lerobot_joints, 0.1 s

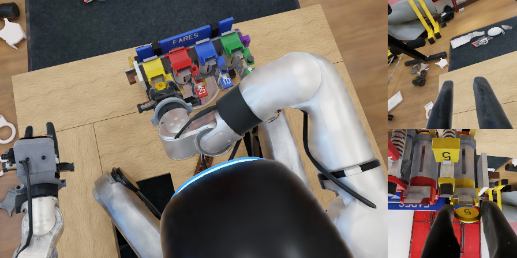R joints -112 -28 104 -12 -45 31 72, 335 12 397, 75 -3 -66, 3 100 -1, 25. L joints 8 87 5 -21 -57 1 16, 329 244 425, 96 -10 -26, -20 -90 -39, 21. Camera 118 34 942, 21 -9 -97, -38 -92 0
{"right_j1.pos": -112.3, "right_j2.pos": -28.3, "right_j3.pos": 104.3, "right_j4.pos": -12.5, "right_j5.pos": -45.1, "right_j6.pos": 30.6, "right_j7.pos": 72.2, "right_grip.pos": 30, "left_j1.pos": 7.5, "left_j2.pos": 87.0, "left_j3.pos": 4.6, "left_j4.pos": -20.9, "left_j5.pos": -56.7, "left_j6.pos": 1.1, "left_j7.pos": 16.2, "left_grip.pos": 24}

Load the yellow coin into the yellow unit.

{"right_j1.pos": -112.7, "right_j2.pos": -28.3, "right_j3.pos": 104.0, "right_j4.pos": -12.3, "right_j5.pos": -45.0, "right_j6.pos": 30.9, "right_j7.pos": 72.3, "right_grip.pos": 0, "left_j1.pos": 7.5, "left_j2.pos": 87.0, "left_j3.pos": 4.6, "left_j4.pos": -20.9, "left_j5.pos": -56.7, "left_j6.pos": 1.1, "left_j7.pos": 16.2, "left_grip.pos": 25}
